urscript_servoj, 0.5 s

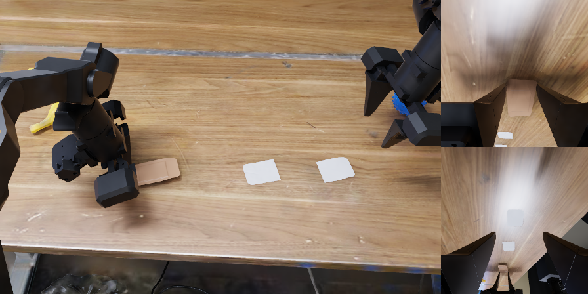R joints -5 127 115 -85 -16 69, 405 -231 111, -9 29 -95, -96 -27 0, 65. L joints -6 110 70 -45 13 -113, 356 175 24, 8 -23 -97, 96 29 1, 41. Camera -122 1 717, 62 2 -79, 4 -100 0
servoj([-0.0809, 2.2085, 2.0091, -1.4848, -0.2880, 1.2079]) # right
rq_move(61) # right
servoj([-0.0982, 1.9193, 1.2300, -0.7781, 0.2254, -1.9690]) # left
rq_move(134) # left

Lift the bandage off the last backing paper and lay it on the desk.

rq_move(56) # right
servoj([-0.1037, 1.9339, 1.2152, -0.7484, 0.2170, -1.9753]) # left
rq_move(78) # left
